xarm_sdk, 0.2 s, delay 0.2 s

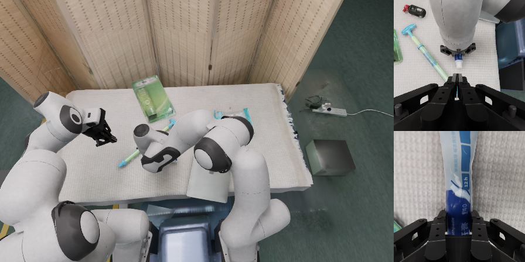R 374 183 32, -1 0 -100, -99 -15 1, 27. L 363 318 305, 3 -43 -90, -100 -6 0, 1. Camera -115 -22 1198, 50 -3 -86, -2 -100 2
right.set_servo_cartesian([373.9, 183.1, 32.4, 179.6, 0.2, -81.5])
right.set_gripper_position(275)
left.set_servo_cartesian([363.3, 318.1, 304.6, -179.9, -25.4, -86.5])
left.set_gripper_position(11)

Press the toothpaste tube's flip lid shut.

right.set_servo_cartesian([386.3, 178.7, 21.3, 180.0, 0.1, -83.8])
right.set_gripper_position(0)
left.set_servo_cartesian([361.5, 316.6, 304.7, -180.2, -25.1, -85.7])
left.set_gripper_position(0)
